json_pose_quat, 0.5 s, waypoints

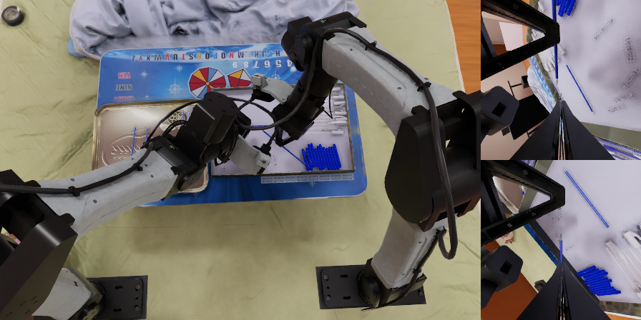R 289 -107 77, -34 30 -89, 65 -62 -45, 2. L 333 -38 71, 56 -53 -64, -46 44 -77, 4. Camera 51 3 715, 30 -4 -95, -5 -100 3
{"right": {"position": [0.289, -0.107, 0.077], "rotation": [0.211, -0.893, -0.384, 0.097], "gripper": 0.002}, "left": {"position": [0.333, -0.038, 0.071], "rotation": [0.169, -0.359, 0.831, -0.390], "gripper": 0.004}}

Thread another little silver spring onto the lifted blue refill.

{"right": {"position": [0.289, -0.107, 0.079], "rotation": [0.211, -0.893, -0.385, 0.095], "gripper": 0.000}, "left": {"position": [0.330, -0.043, 0.074], "rotation": [0.168, -0.360, 0.832, -0.386], "gripper": 0.002}}
